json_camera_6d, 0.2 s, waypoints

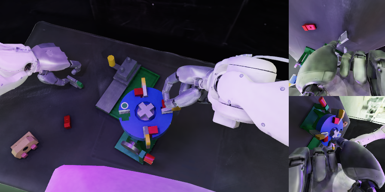R 48 13 595, -58 56 59, -21 60 -77, 0, tips -37 -91 190, -35 -94 191, -21 -75 99, -2 -79 92, 15 -87 82. L -249 -66 814, 6 34 94, 55 -79 26, 23, tips -45 81 196, -43 112 197, -20 75 102, 0 77 96, 19 83 84. Camera 796, 0 -40 -92
{"right": {"position": [0.048, 0.013, 0.595], "rotation": [0.785, 0.574, 0.231, -0.212, 0.601, -0.771], "gripper": 0.000, "thumb": [-0.037, -0.091, 0.190], "index": [-0.035, -0.094, 0.191], "middle": [-0.021, -0.075, 0.099], "ring": [-0.002, -0.079, 0.092], "little": [0.015, -0.087, 0.082]}, "left": {"position": [-0.249, -0.066, 0.814], "rotation": [-0.830, -0.503, 0.239, 0.554, -0.792, 0.255], "gripper": 0.023, "thumb": [-0.045, 0.081, 0.196], "index": [-0.043, 0.112, 0.197], "middle": [-0.020, 0.075, 0.102], "ring": [0.000, 0.077, 0.096], "little": [0.019, 0.083, 0.084]}}

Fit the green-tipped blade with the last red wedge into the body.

{"right": {"position": [0.049, 0.013, 0.595], "rotation": [0.784, 0.575, 0.232, -0.212, 0.601, -0.771], "gripper": 0.000, "thumb": [-0.037, -0.091, 0.190], "index": [-0.035, -0.094, 0.190], "middle": [-0.021, -0.075, 0.099], "ring": [-0.002, -0.079, 0.093], "little": [0.015, -0.087, 0.082]}, "left": {"position": [-0.248, -0.054, 0.810], "rotation": [-0.805, -0.537, 0.252, 0.590, -0.769, 0.246], "gripper": 0.025, "thumb": [-0.045, 0.081, 0.196], "index": [-0.043, 0.112, 0.197], "middle": [-0.020, 0.075, 0.102], "ring": [0.000, 0.077, 0.095], "little": [0.019, 0.083, 0.084]}}
